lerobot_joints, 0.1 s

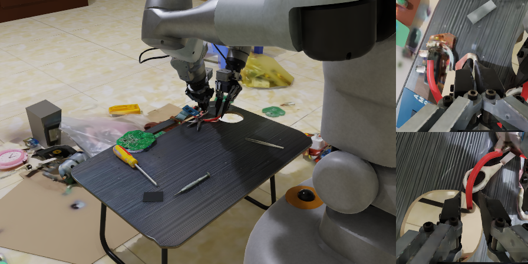R joints 22 58 -93 50 50 20 -61, 538 -159 14, -14 56 -81, 97 25 0, 17. L joints -20 -87 85 -53 -79 31 17, 597 -152 13, 18 -45 -88, -93 -38 0, 5. Camera -274 767 658, 61 -62 -50, -71 -70 0
{"right_j1.pos": 22.1, "right_j2.pos": 57.9, "right_j3.pos": -92.6, "right_j4.pos": 49.5, "right_j5.pos": 49.7, "right_j6.pos": 19.8, "right_j7.pos": -60.9, "right_grip.pos": 19, "left_j1.pos": -20.3, "left_j2.pos": -86.7, "left_j3.pos": 85.0, "left_j4.pos": -52.9, "left_j5.pos": -79.4, "left_j6.pos": 31.0, "left_j7.pos": 17.0, "left_grip.pos": 5}

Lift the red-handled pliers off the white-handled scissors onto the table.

{"right_j1.pos": 21.8, "right_j2.pos": 58.1, "right_j3.pos": -92.8, "right_j4.pos": 49.1, "right_j5.pos": 49.4, "right_j6.pos": 20.0, "right_j7.pos": -60.8, "right_grip.pos": 18, "left_j1.pos": -20.6, "left_j2.pos": -87.0, "left_j3.pos": 86.3, "left_j4.pos": -52.7, "left_j5.pos": -80.6, "left_j6.pos": 30.9, "left_j7.pos": 17.0, "left_grip.pos": 6}
